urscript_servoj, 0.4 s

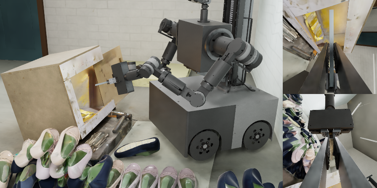R joints 116 -89 55 78 118 -24 9, 474 -27 375, 50 83 24, 13 -35 93, 7. L joints -123 -97 127 -88 -45 56 -63, 540 -9 372, 34 -86 -37, 13 -35 93, 7. Camera 960 1612 909, -33 -88 -34, -94 35 0
servoj([2.0294, -1.5571, 0.9591, 1.3605, 2.0673, -0.4267, 0.1608]) # right
rq_move(235) # right
servoj([-2.1532, -1.6910, 2.2105, -1.5445, -0.7838, 0.9804, -1.1023]) # left
rq_move(234) # left

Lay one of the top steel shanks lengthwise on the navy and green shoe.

servoj([2.0294, -1.5582, 0.9595, 1.3603, 2.0673, -0.4267, 0.1586]) # right
rq_move(139) # right
rq_move(255) # left
